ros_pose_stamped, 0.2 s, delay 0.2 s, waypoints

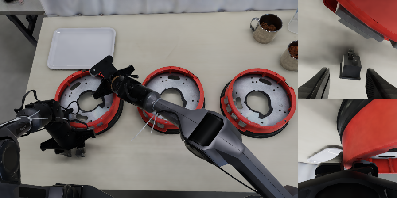R 402 223 60, 51 49 -71, -69 72 0, 11. L 147 301 39, -27 -8 -96, 29 -96 0, 42. Camera 0 1 853, 38 8 -92, 6 -100 -7
right_pose: {position: {x: 0.4018, y: 0.2233, z: 0.0598}, orientation: {x: -0.344, y: 0.859, z: 0.142, w: 0.351}}
right_gripper: {position: 0.0110}
left_pose: {position: {x: 0.1466, y: 0.3007, z: 0.0392}, orientation: {x: 0.979, y: 0.148, z: -0.140, w: 0.019}}
left_gripper: {position: 0.0416}

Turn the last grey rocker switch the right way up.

right_pose: {position: {x: 0.4000, y: 0.2231, z: 0.0497}, orientation: {x: -0.348, y: 0.861, z: 0.137, w: 0.345}}
right_gripper: {position: 0.0000}
left_pose: {position: {x: 0.1275, y: 0.2956, z: 0.0689}, orientation: {x: 0.987, y: 0.154, z: -0.033, w: -0.031}}
left_gripper: {position: 0.0423}
